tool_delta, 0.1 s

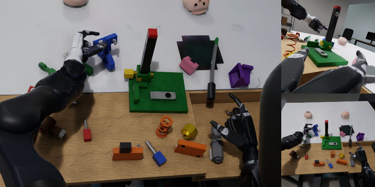R 331 767 457, -86 -19 47, 50 -26 82, 87, tips -2 76 172, -6 180 180, -16 93 120, -33 96 122, -55 97 120. L -21 736 659, 82 26 51, -55 11 83, 37, tips -1 108 159, -1 167 168, 8 104 106, 27 105 107, 46 109 110. Camera 849, 11 83 54, 99 -13 0

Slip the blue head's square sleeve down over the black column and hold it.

R500500500500500500501t500500500 L503498510501500500506t500501500i500500500
